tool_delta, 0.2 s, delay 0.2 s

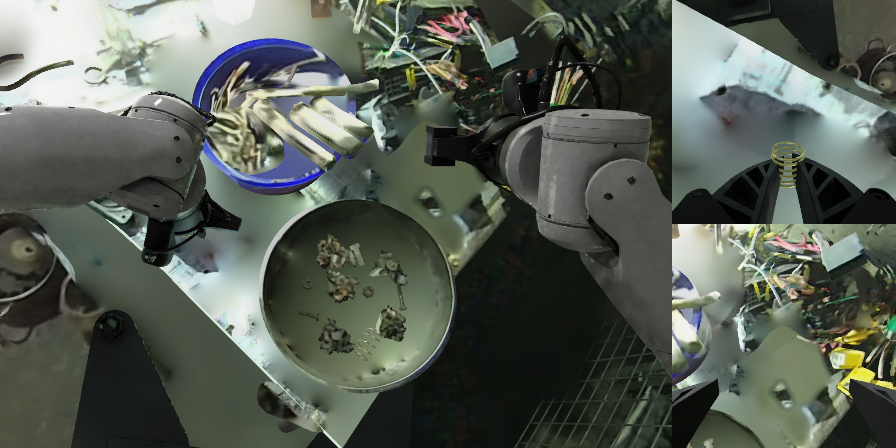R 247 654 329, -3 84 54, 100 1 5, 89. L -91 835 281, 2 100 8, -96 0 27, 16. Camera 852, 12 94 33, 99 -13 0

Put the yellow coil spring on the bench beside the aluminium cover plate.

R500500500500500500499 L500500501500500501522
